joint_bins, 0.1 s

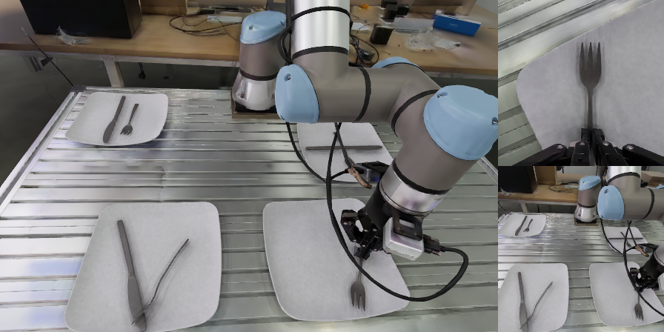R joints 93 -69 116 -139 -90 207, 515 159 23, 0 0 -100, -40 -92 0, 8. Camera 748 -104 483, -70 10 -71, 6 100 7

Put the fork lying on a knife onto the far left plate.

128 128 128 128 128 128 7
